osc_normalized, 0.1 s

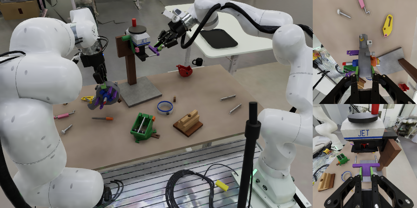R 627 -75 281, -20 84 -51, 97 23 0, 28. L 501 226 194, -13 -13 -98, 96 -28 -9, 41. Camera -397 231 834, 72 -21 -66, -28 -96 0

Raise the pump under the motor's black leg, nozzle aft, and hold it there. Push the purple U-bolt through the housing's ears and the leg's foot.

[0.000, 0.000, 0.000, 0.000, 0.000, 0.000, 0.99, 0.022, -0.011, -0.007, 0.009, 0.050, 0.096, 0.97]
